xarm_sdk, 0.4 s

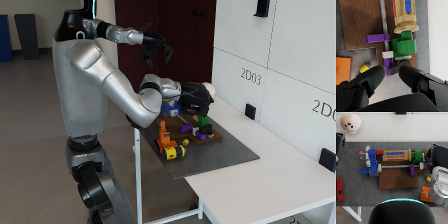R 336 -103 111, 25 32 -91, 97 -6 25, 18, tips -14 73 126, -15 100 124, -50 44 59. L 321 213 199, 16 -4 -99, 95 -25 17, 51, tips 13 53 125, 14 112 132, 46 41 54. Camera -90 -920 514, 34 85 -40, 93 -37 1
right.set_servo_cartesian([335.9, -102.8, 111.0, 164.8, -18.6, 91.6])
right.set_gripper_position(159)
right.move_thumb(-14.4, 72.9, 125.6)
right.move_index(-14.8, 100.0, 123.8)
right.move_middle(-50.2, 43.9, 58.6)
left.set_servo_cartesian([320.8, 213.4, 199.2, 170.5, 0.0, 75.4])
left.set_gripper_position(452)
left.move_thumb(12.6, 52.8, 125.0)
left.move_index(13.9, 112.4, 131.8)
left.move_middle(46.0, 40.5, 54.2)

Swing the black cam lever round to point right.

right.set_servo_cartesian([333.4, -99.1, 101.4, 159.0, -9.1, 84.1])
right.set_gripper_position(0)
right.move_thumb(-12.7, 83.6, 121.7)
right.move_index(-12.2, 91.4, 120.7)
right.move_middle(-50.2, 43.9, 58.4)
left.set_servo_cartesian([320.8, 213.4, 199.1, 170.5, 0.0, 75.4])
left.set_gripper_position(499)
left.move_index(13.7, 111.5, 131.7)
left.move_middle(46.0, 40.5, 54.1)
